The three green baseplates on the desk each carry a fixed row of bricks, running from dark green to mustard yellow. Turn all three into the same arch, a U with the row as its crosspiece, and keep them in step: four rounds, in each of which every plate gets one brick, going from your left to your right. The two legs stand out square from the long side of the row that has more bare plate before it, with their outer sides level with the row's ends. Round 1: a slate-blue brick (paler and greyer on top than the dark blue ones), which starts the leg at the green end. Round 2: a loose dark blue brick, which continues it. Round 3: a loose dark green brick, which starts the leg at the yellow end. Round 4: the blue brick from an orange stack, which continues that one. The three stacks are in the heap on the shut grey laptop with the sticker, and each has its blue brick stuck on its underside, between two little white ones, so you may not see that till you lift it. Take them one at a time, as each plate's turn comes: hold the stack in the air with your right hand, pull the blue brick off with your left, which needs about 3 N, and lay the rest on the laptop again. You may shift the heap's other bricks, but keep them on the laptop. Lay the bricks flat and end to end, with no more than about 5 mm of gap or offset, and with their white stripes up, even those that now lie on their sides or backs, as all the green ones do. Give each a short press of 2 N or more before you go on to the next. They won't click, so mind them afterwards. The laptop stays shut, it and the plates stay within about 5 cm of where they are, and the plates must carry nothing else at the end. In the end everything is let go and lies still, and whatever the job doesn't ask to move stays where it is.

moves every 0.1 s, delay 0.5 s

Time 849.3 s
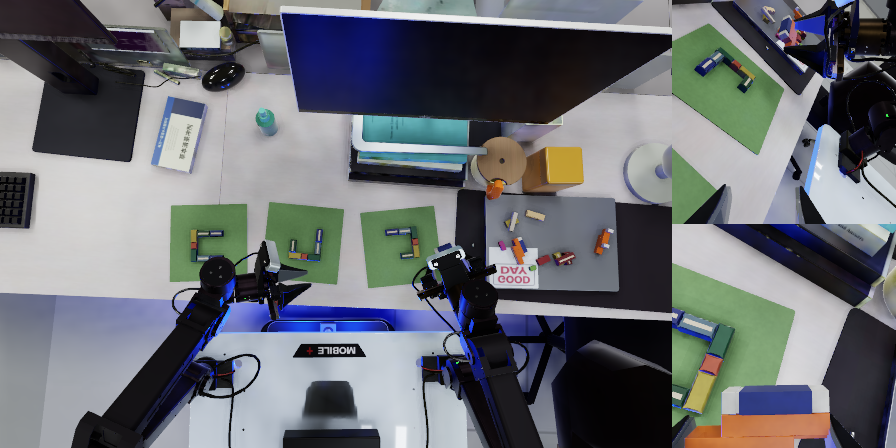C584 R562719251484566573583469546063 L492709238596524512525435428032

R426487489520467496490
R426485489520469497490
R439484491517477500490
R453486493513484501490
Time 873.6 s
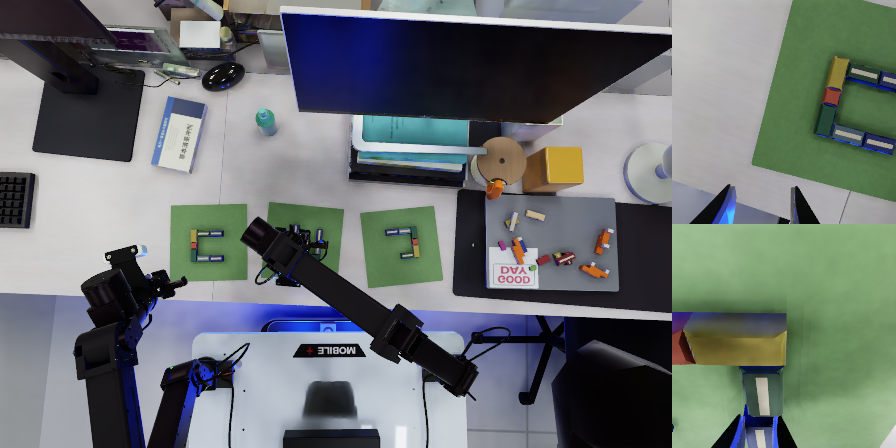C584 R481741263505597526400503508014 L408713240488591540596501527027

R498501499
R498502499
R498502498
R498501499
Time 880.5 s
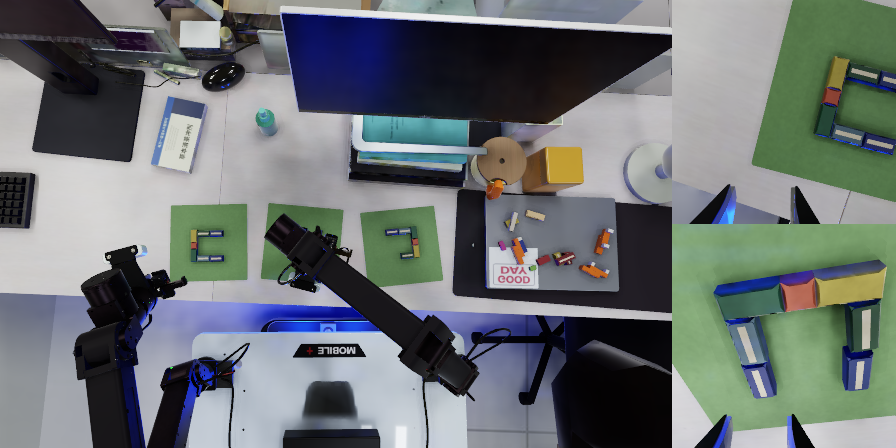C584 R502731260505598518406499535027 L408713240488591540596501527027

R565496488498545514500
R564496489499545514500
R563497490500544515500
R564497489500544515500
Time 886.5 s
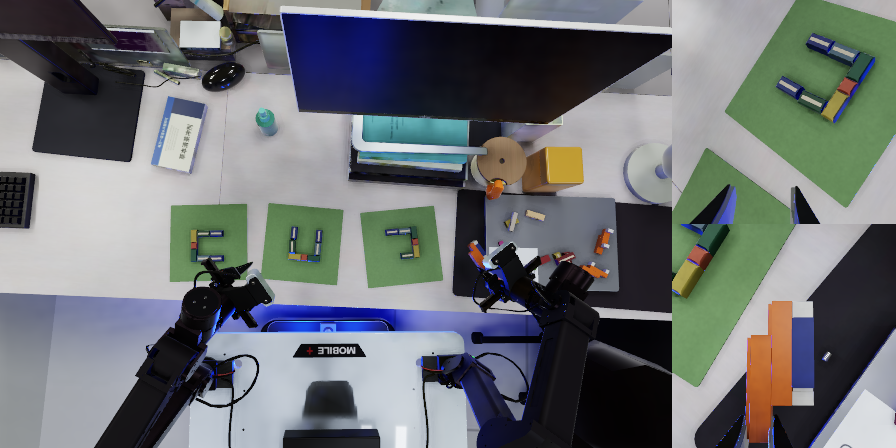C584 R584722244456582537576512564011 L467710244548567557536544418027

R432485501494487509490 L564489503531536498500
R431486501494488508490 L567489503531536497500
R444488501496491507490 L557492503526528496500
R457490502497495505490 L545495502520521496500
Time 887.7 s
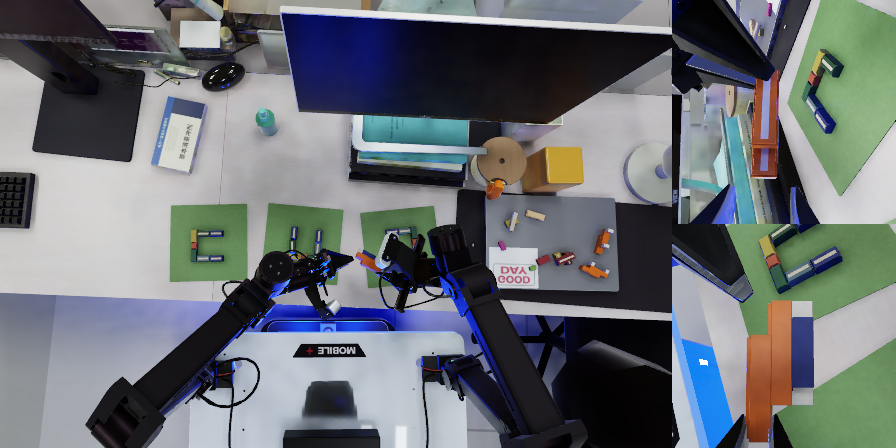C584 R528714242431572500538536585011 L514710248589538525469591471027

hold
hold
hold
L507502501501500500500
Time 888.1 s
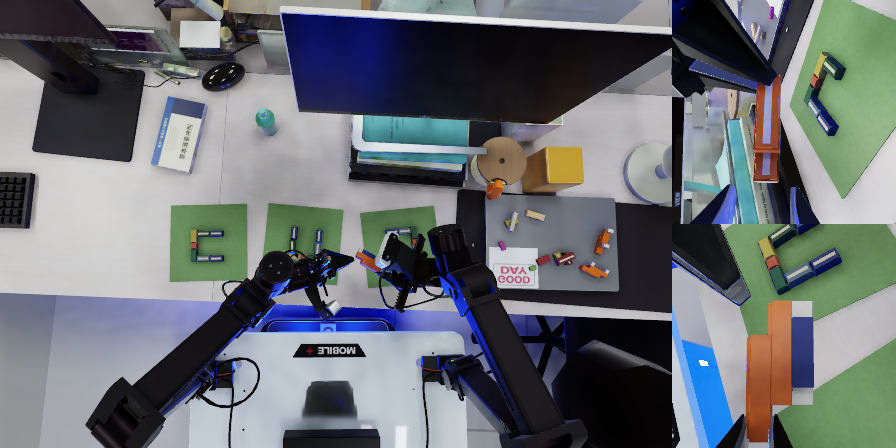C584 R528713242431572500538536585011 L514709248590538524470591471027

L514504502502500501500
L517508505
L516509507
L513508507
L511506506
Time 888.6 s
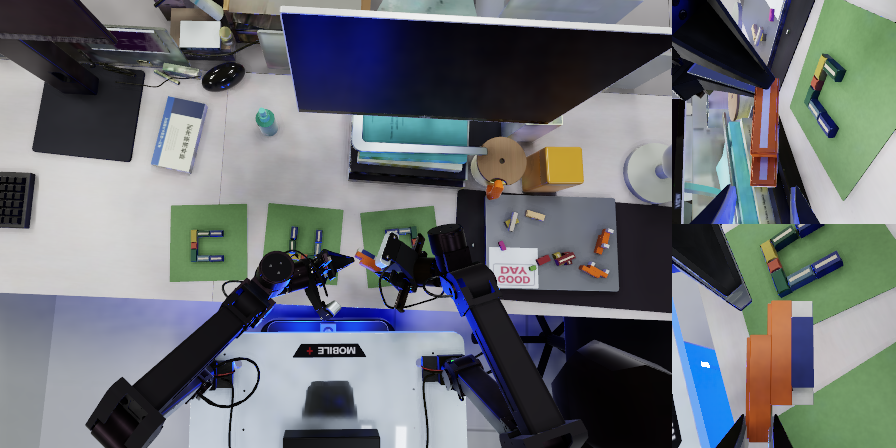C584 R528713242430571500538537585011 L515709248590537523470591472027

L507505504
L504504503
L502503503
L501503503
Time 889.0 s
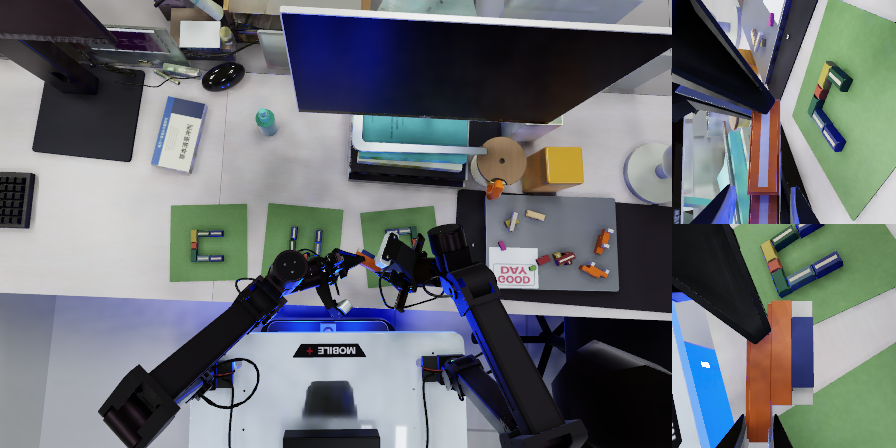C584 R528713242430571500538537585011 L522711249590537523469591474027

L500503503
L499503502
L499502502
L499502502
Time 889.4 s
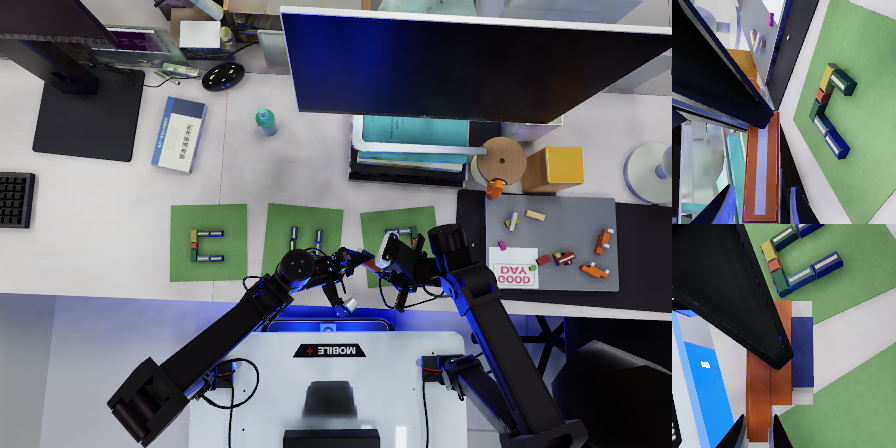C584 R528713242430571500538537585011 L524712249590537523469591474027

L500502502
L500502501
hold
hold
hold
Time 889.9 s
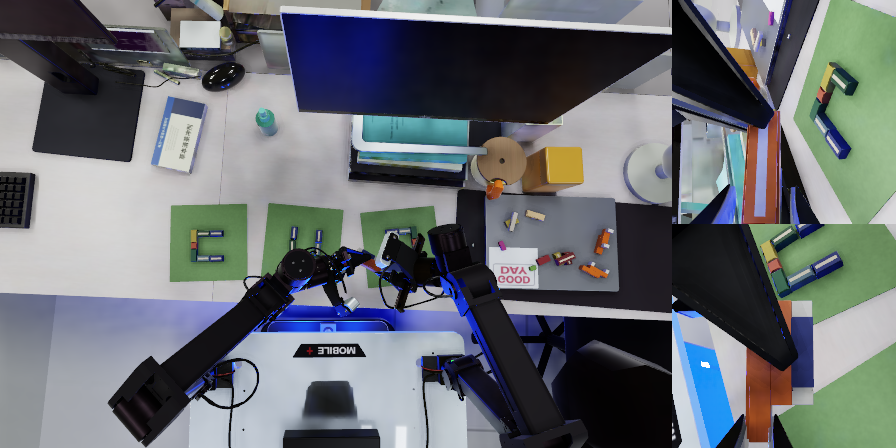C584 R528713242430571500538537585011 L524712250590537523469591473027

L500500500501499500495
L500500500501500500495
L500500500500500500495
L499501499500500500495
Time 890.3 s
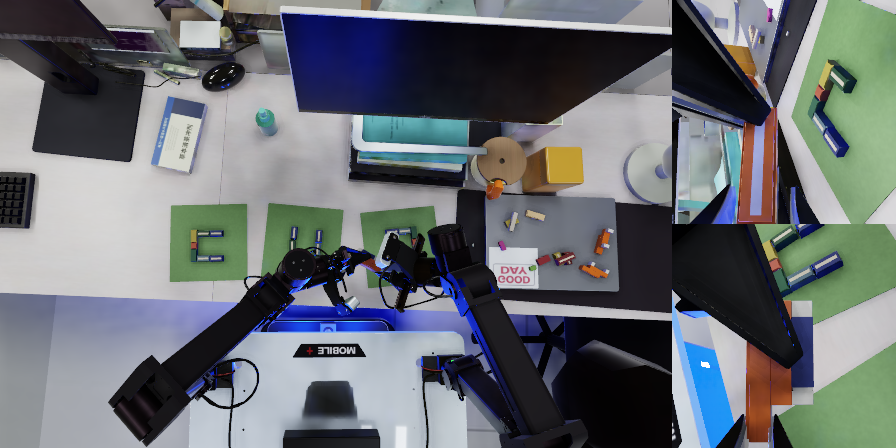C584 R528713242430571500538537585011 L524713250589538524469591473027

L499501499500500500495
L500500500500500500495
L500499500500500500495
L500500500500500500495
L500500500500500500495
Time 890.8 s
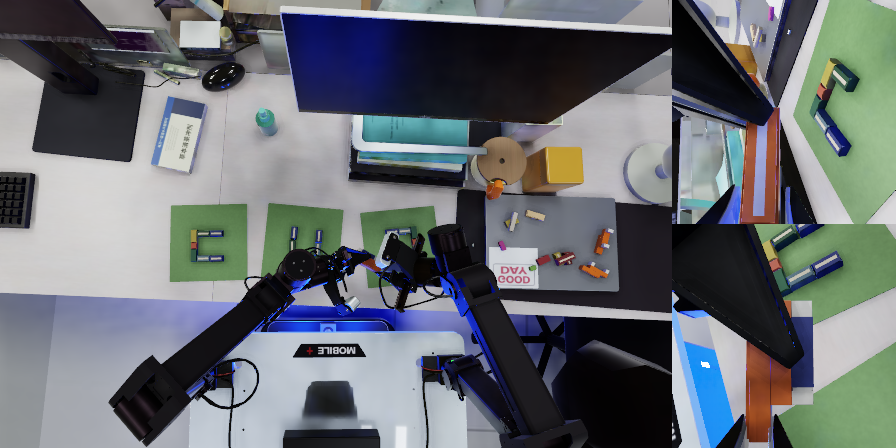C584 R528713242430571500538537585011 L524712250589537525469591473021

L500500500500500500495
L500500500500500500495
L500500500500500500509
L501501502
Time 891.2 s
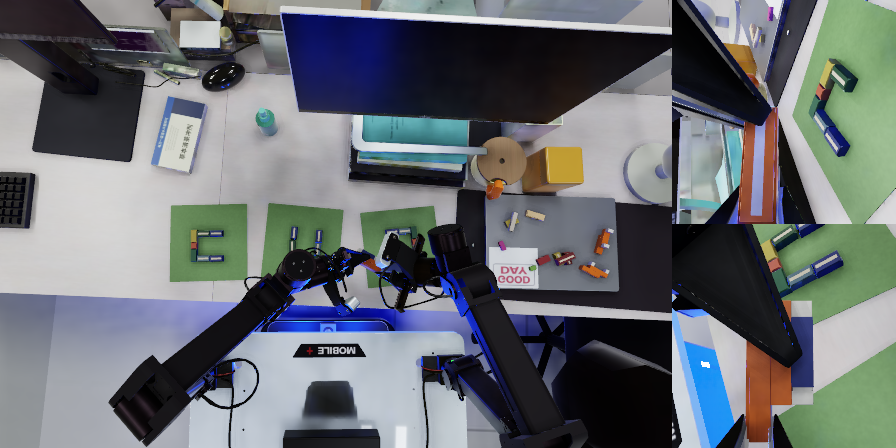C584 R528713242430571500538537585011 L524712250589537525469591473015

L502502505
L504504508
L504505511
R498499499 L505506514
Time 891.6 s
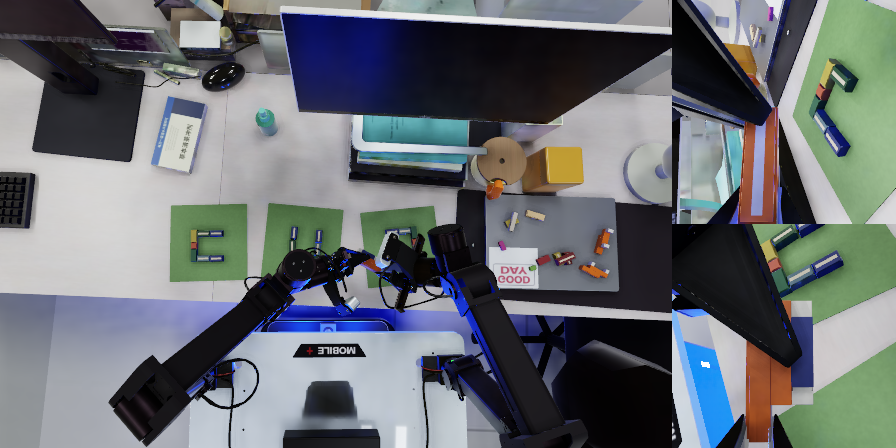C584 R528713242430571500538537585011 L524712250589537525469591473015

R496497498 L505506516
R494496496499498504491 L505507519
R492495494499497505491 L505507521502497501500
R490493493498496506491 L502506518502495502500
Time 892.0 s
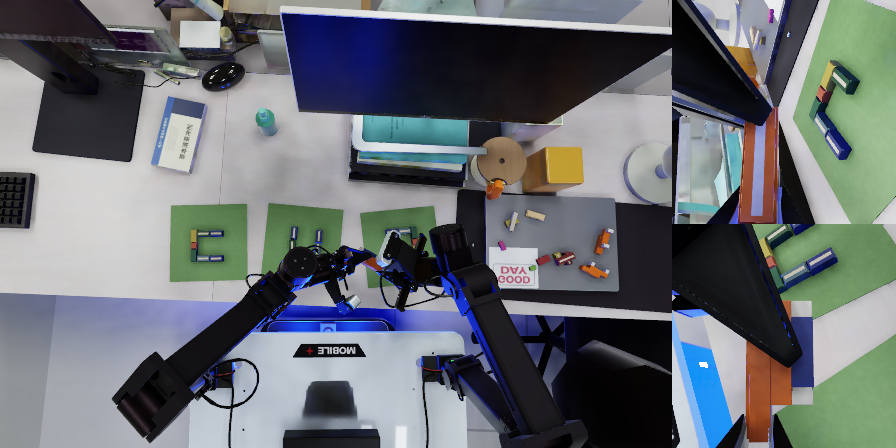C584 R529713243431573501540536584011 L525713251590537523469591473015

R489493492498496507490 L499503514502495502500
R506504505501503497490 L500500503
R509507508502504494490
R508506506502503495490
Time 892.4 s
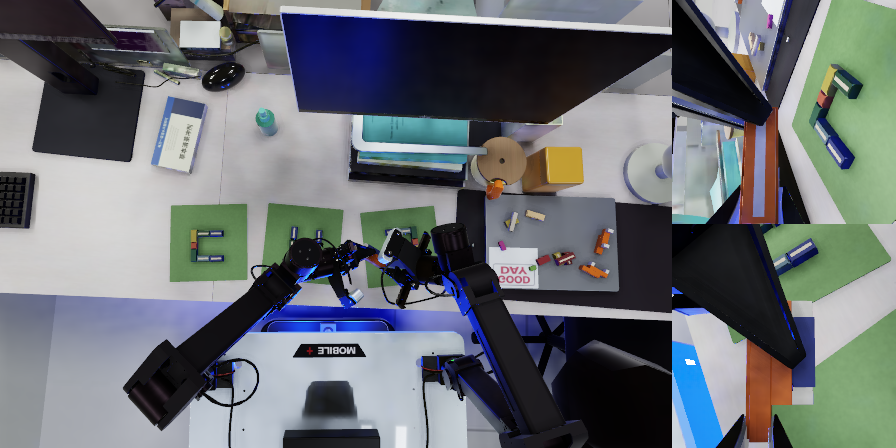C584 R531715244434575505544533584011 L528715253591537519469591473016

R505504504501502496490
R503503502
R501502501
hold
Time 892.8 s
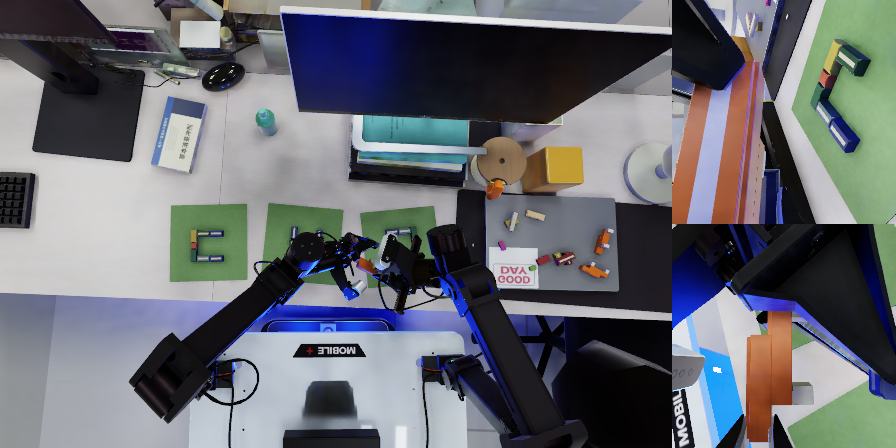C584 R527712241428569499536539585011 L527716258589538524469591472015

hold
hold
hold
L492498506
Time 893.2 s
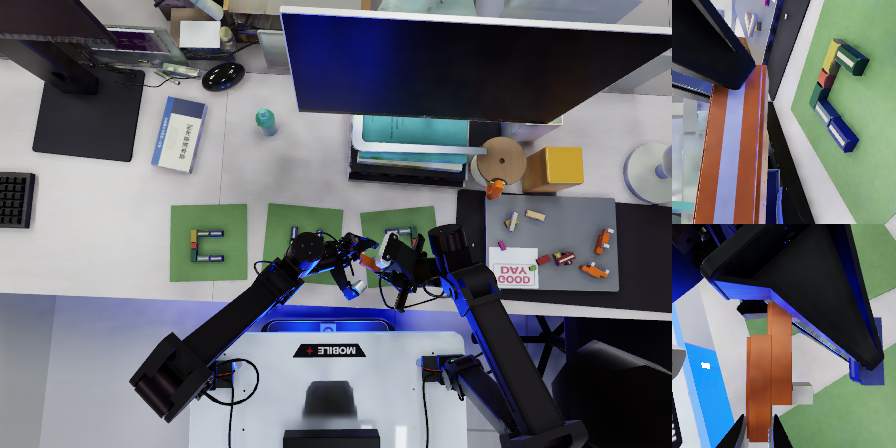C584 R528713242430571501538537585011 L527716258589538524469591473015

R501500500 L483497511
L476496515
L475494515
L489501505494500499500
L503506497488498499500
R516503501500504499490 L519513487474493500500
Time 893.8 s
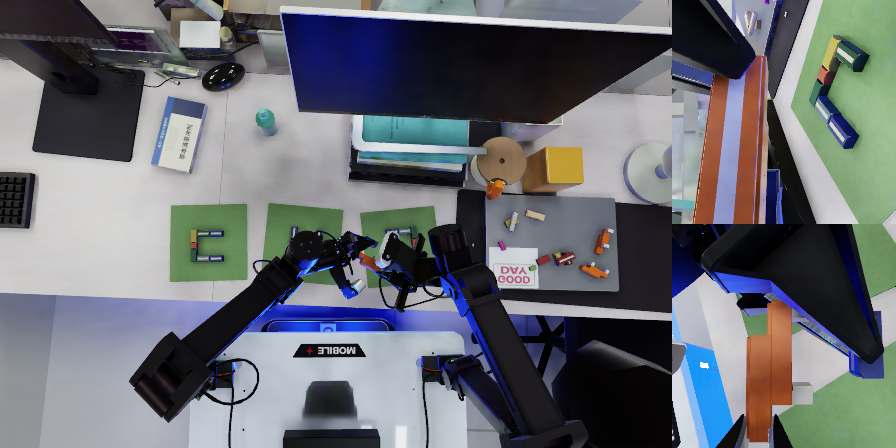C584 R528713242430572501538536585011 L525717260589538525468591472015

R532506502501507497490 L527519483463488502500
R553509502503513495490 L528521482457484503500
R564511502504517493490 L525521483456482504500
R570512503504521491490 L523521484457479506500
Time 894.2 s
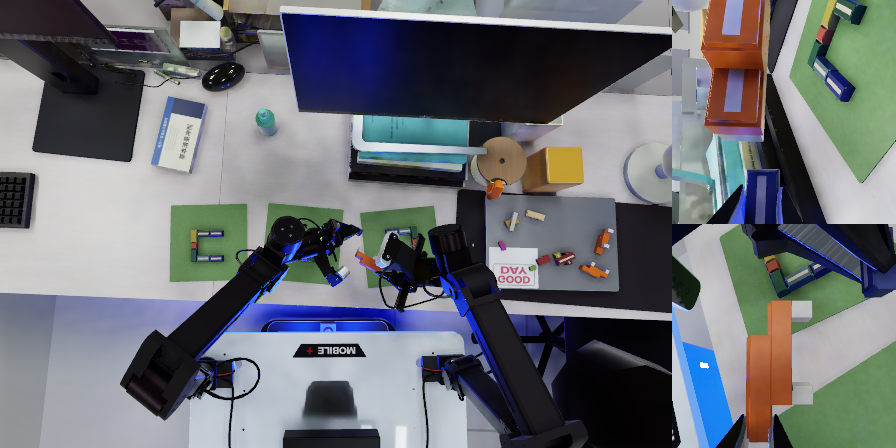C584 R528713242430572501538536585011 L519716264589539525470590467015

R569512503504523490490 L523522483458478507500
R570513503504524489490 L524525482459477508500
R570513504504525489490 L525528482460475509500
R571513505503526488490 L519527486469479508500
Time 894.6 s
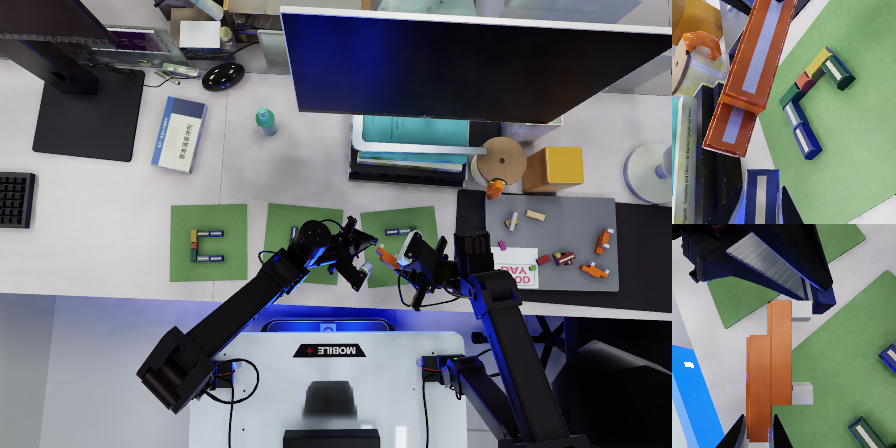C584 R546716244435575515555532577011 L530723258584551518477564427015

R572512505502526487490 L512524489477484507500
R572512505501526488490 L504514496488491504500
R573512505500525489490 L501505498495496502500
R572514504499523490490
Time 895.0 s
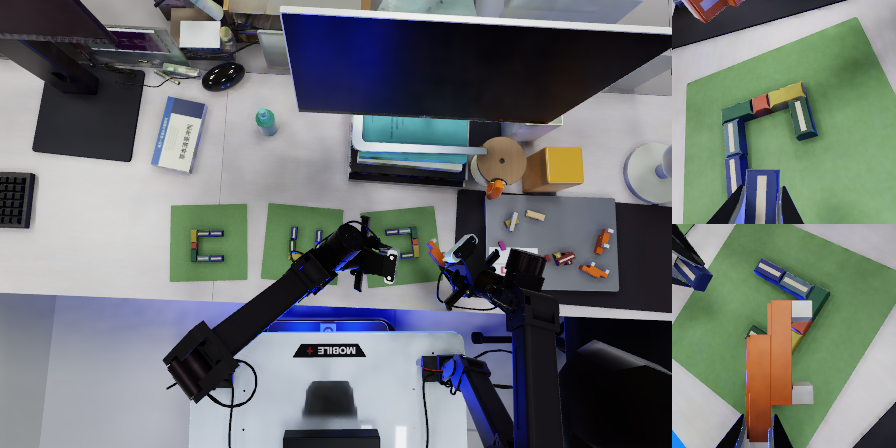C584 R573720245454581536581521555011 L540731253574566511497519402015

R571515505499522490490
R555516505500516492490
R539516504500511494490 L500500498
R520509503500505496490
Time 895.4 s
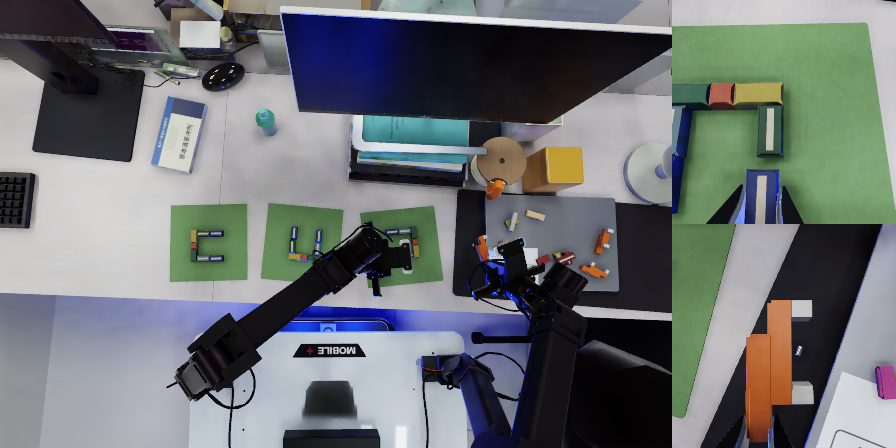C584 R600725247481586548596508525011 L543737250569572507510501400015

R509503502500503498490
R503500501
R502500501
R502500501
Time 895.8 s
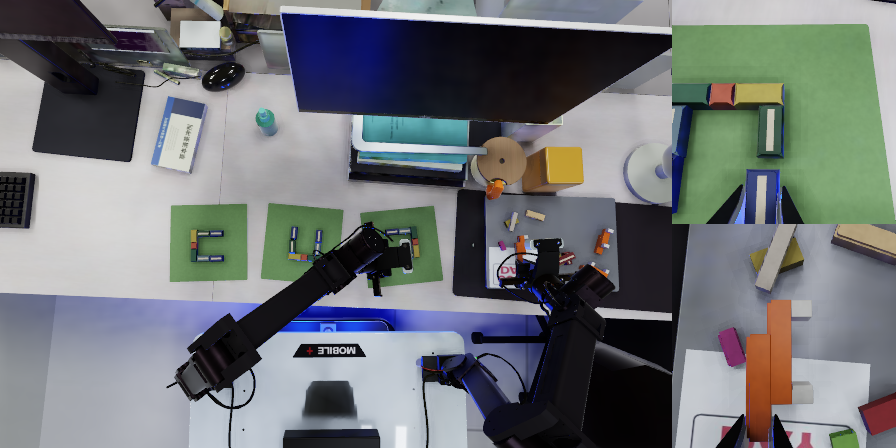C584 R620732248499587548600499504011 L543737250569572507510500401015

R502500501
hold
hold
hold
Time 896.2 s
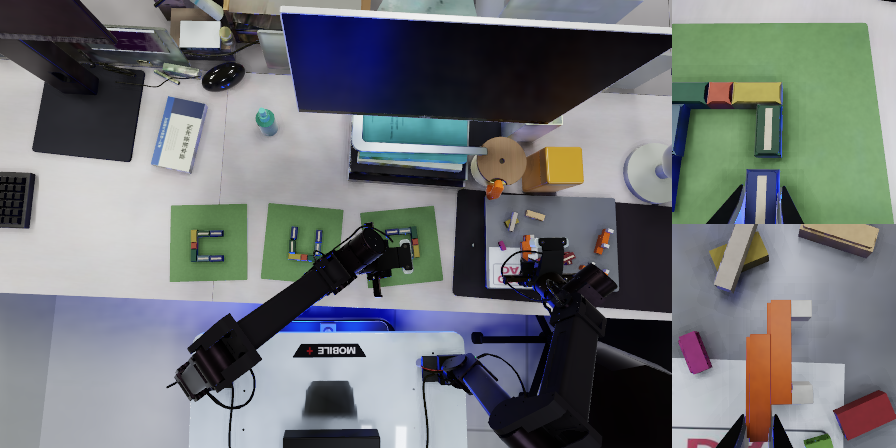C584 R622733249501588548600498502011 L543737250569572507510500401015

hold
R499506499501500501490 L501507500500500498490
R499512499501500502490 L502515500499500496490
R498514499 L503513500499500496487
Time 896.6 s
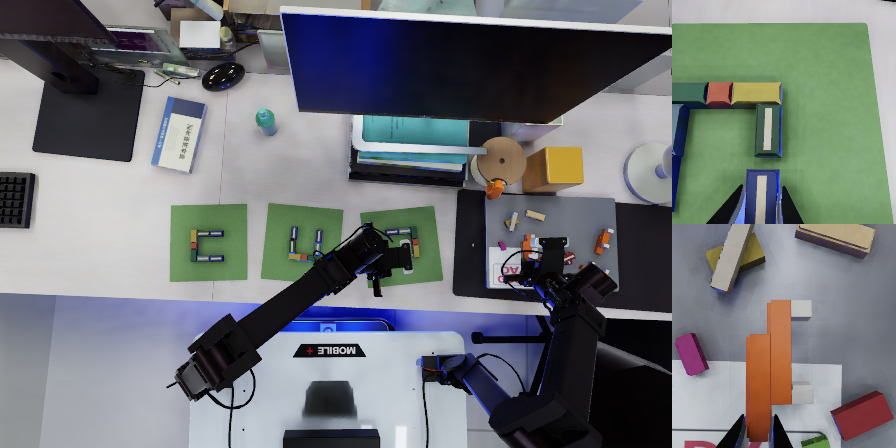C584 R622733249502587548600497502011 L543737250569572507510500401015

R499512501 L503507501499500498487
R499508501 L506501501500500498487
R499505501 L508501501
R498502501 L506504500
R498502500 L504506500
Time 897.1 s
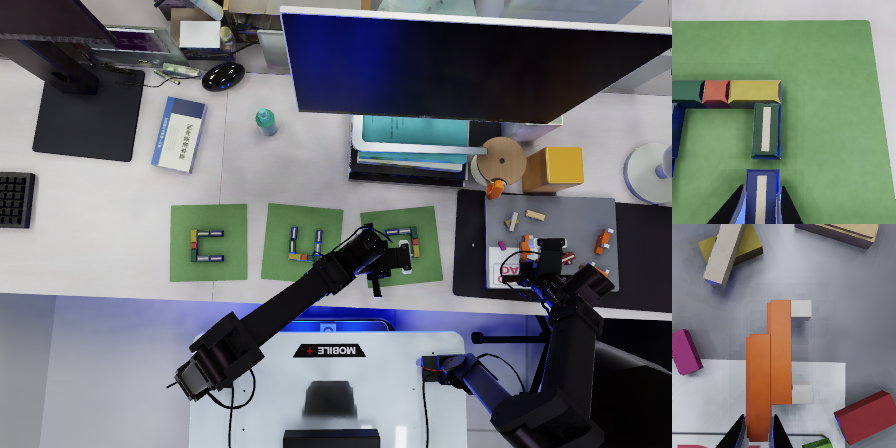C584 R622737248501588548600498501011 L543741250570571507511500401015

R498501500 L502505501
R498501499 L501503500
R498501499
R498501499
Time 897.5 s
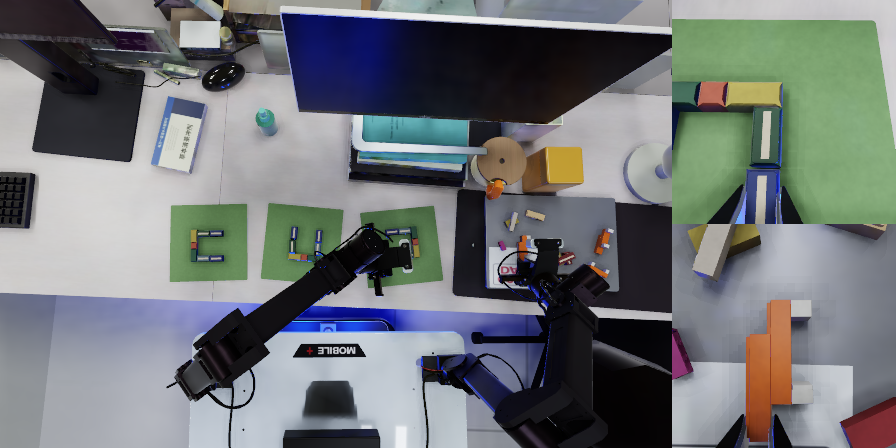C584 R623738249501587549600498501011 L545741250571570508511500401015

R498501499
R498501499
R498501499
R499501499
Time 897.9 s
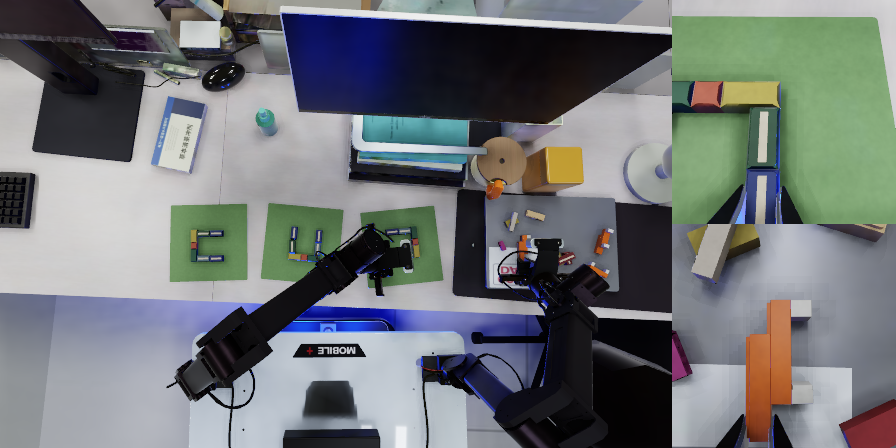C584 R623739249501587549600498501011 L545742250571570507511499401015

hold
hold
hold
hold
R499501499500500501514 L500500500500500500515
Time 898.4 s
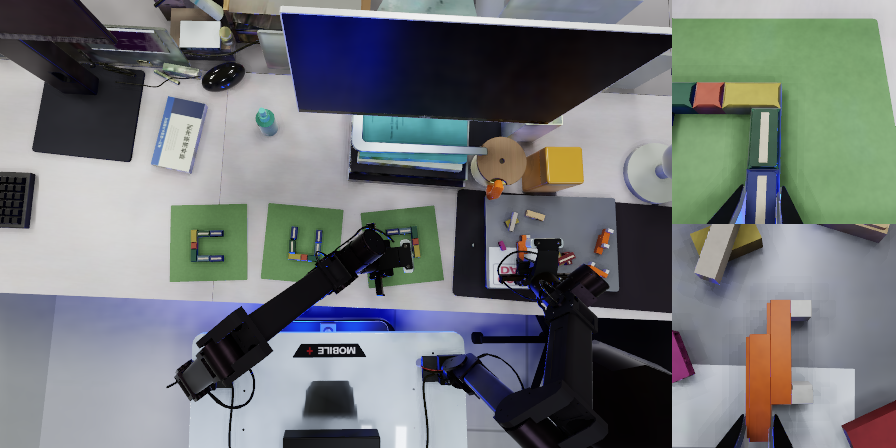C584 R622739249501587550600498502011 L545742250571570508511500401015

R499501499500500500514 L500500500500500500515
R500501500500500500511 L500500500500500500512
R502499501
R503499501
R503499500
R502499500
R502484501 L500492500
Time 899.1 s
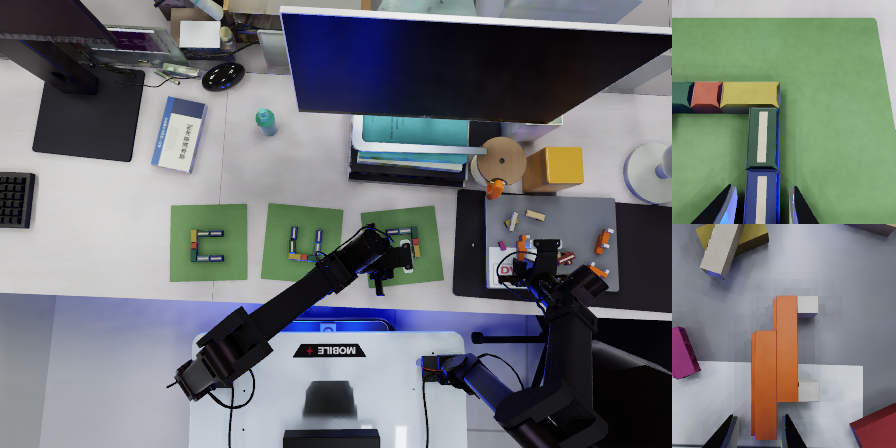C584 R621739248499587550600500502023 L546742250571570507511500401028

R501469501 L500485500
R500474501 L500482500500498516500
R498490500 L501479501502495531500
R497500499 L497493498503494542500
R498499500 L488513493501493548500
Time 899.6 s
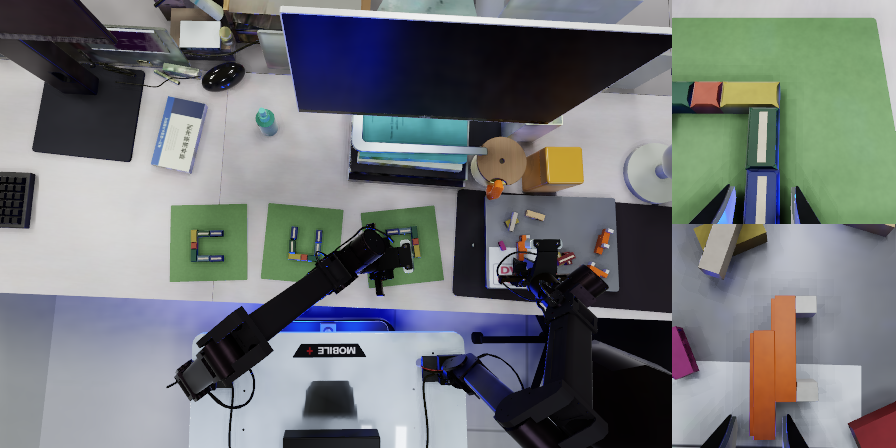C584 R622738248500587549600499501023 L545742250571570507511499401028

R498499500 L482517495499494534500
R498499501 L480510495499497518500
R499499501 L488499501500498505500
R499499501 L495496505
